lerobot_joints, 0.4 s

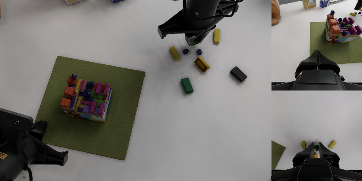R joints 28 120 -76 0 51 4, 375 -215 26, 0 0 -100, 11 -99 0, 14. L joints -32 103 -15 1 -43 2, 272 132 13, 62 -40 -68, -54 -84 0, 0. Camera 8 -3 688, 39 -9 -92, -27 -96 -2
{"right_j1.pos": 27.6, "right_j2.pos": 120.5, "right_j3.pos": -75.8, "right_j4.pos": 0.0, "right_j5.pos": 51.4, "right_j6.pos": 4.5, "right_grip.pos": 14, "left_j1.pos": -32.0, "left_j2.pos": 103.4, "left_j3.pos": -15.2, "left_j4.pos": 0.9, "left_j5.pos": -43.0, "left_j6.pos": 1.7, "left_grip.pos": 0}

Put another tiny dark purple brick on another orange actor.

{"right_j1.pos": 27.1, "right_j2.pos": 121.8, "right_j3.pos": -76.4, "right_j4.pos": -0.8, "right_j5.pos": 50.3, "right_j6.pos": 6.5, "right_grip.pos": 8, "left_j1.pos": -32.0, "left_j2.pos": 103.6, "left_j3.pos": -15.5, "left_j4.pos": 1.0, "left_j5.pos": -41.0, "left_j6.pos": 1.4, "left_grip.pos": 0}
